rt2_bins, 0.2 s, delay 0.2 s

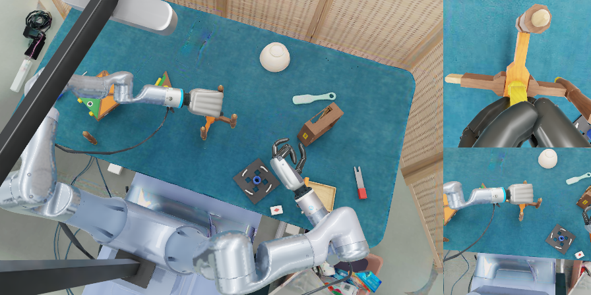R 377 -281 259, 94 -2 -35, 4 100 6, 29, tips -21 90 118, -41 113 145, -39 76 93, -50 75 74, -64 75 60. L 439 -3 132, 7 -6 -100, 13 -99 7, 15, tips 9 97 115, 33 108 146, 30 72 85, 43 79 70, 57 75 56. Camera 7 -193 1224, 28 10 -95, 34 -94 0

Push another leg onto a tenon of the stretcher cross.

0 131 114 134 129 129 129 173 128 128 128 128 128 128 128 128 128 128 128 128 128 128 128 126 129 123 128 128 128 255 128 128 128 128 128 128 128 128 128 128 128 128 128 128 128
